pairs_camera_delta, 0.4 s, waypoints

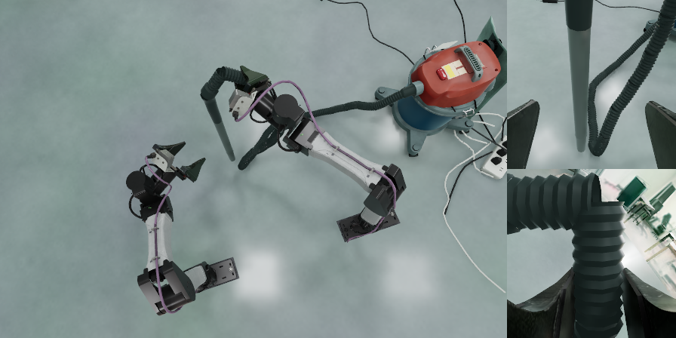R -38 -258 841, -75 -66 8, 48 -63 -62, 36. L -202 -55 996, 62 -76 18, 78 58 -25, 87. Camera 1499, -11 -25 -96

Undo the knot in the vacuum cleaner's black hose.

R: position x=+0 y=+0 z=+2 rotation rx=-0.1 ry=+0.1 rz=+0.0 grip=-36 | L: position x=+38 y=-87 z=+6 rotation rx=+1.1 ry=-1.5 rz=+3.3
